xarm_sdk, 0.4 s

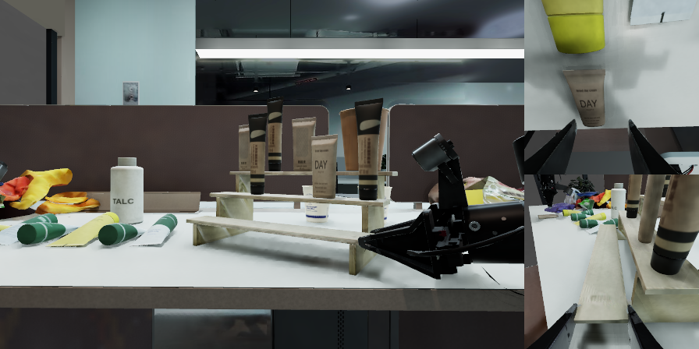R 317 -134 39, 54 83 -17, 84 -55 -1, 49. L 361 483 64, -21 2 -98, -4 -100 -1, 47. Camera -38 -5 116, 100 2 0, 2 -100 0
right.set_servo_cartesian([317.1, -134.4, 39.0, -177.1, -80.4, 54.0])
right.set_gripper_position(473)
left.set_servo_cartesian([360.8, 482.8, 64.1, -179.5, 12.0, -2.2])
left.set_gripper_position(454)

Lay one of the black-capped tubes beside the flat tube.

right.set_servo_cartesian([317.2, -134.4, 39.0, -176.6, -80.4, 53.4])
right.set_gripper_position(403)
left.set_servo_cartesian([372.2, 421.6, 83.7, -180.1, 0.9, -5.7])
left.set_gripper_position(418)
